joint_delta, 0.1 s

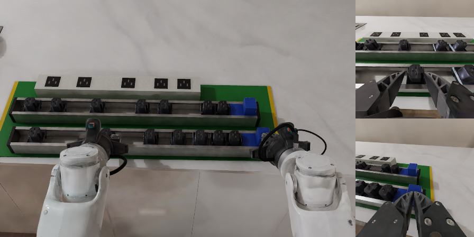R joints -84 -71 93 -100 13 45 10, 548 -257 88, 83 13 -54, 16 -99 0, 0. L joints 77 -86 -84 -96 -10 51 9, 563 171 58, 79 -2 -61, -3 -100 0, 41. Camera -4 -1 884, 61 -2 -79, -2 -100 2

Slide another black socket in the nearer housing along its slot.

R493498498510499512497500 L499524484505490497479499
